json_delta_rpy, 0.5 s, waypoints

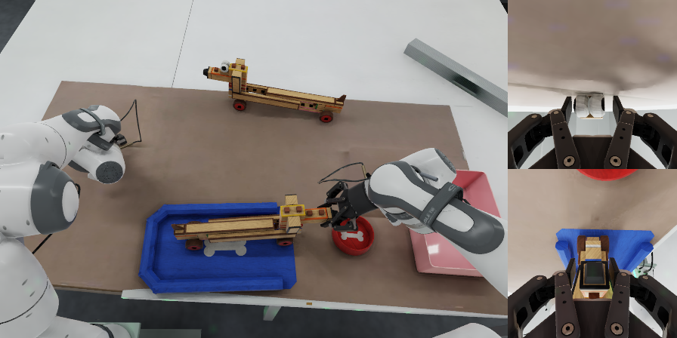R 360 -191 132, -7 59 -81, -99 -13 0, 49. L 650 562 15, 68 46 -56, -56 83 0, 57. Camera 0 -1 975, 51 1 -86, 6 -100 2

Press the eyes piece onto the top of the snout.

{"right": {"position": {"x": -1.2, "y": -0.1, "z": 3.1}, "rotation": {"roll": 0.3, "pitch": -0.3, "yaw": -0.1}}, "left": {"position": {"x": -0.9, "y": 0.1, "z": 1.8}, "rotation": {"roll": 0.0, "pitch": 0.0, "yaw": 0.4}}}
